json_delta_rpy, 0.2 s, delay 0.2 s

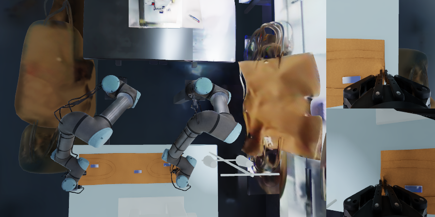R -613 -202 43, 0 -16 -99, 1 99 -16, 9. L -615 570 44, 1 15 -99, 0 99 15, 9. Camera -221 70 1548, 5 -8 -100, 1 -100 8

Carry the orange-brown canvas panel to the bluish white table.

{"right": {"position": {"x": -0.1, "y": -0.1, "z": -1.9}, "grip": 0.00}, "left": {"position": {"x": -0.6, "y": 0.2, "z": -2.1}, "grip": 0.00}}
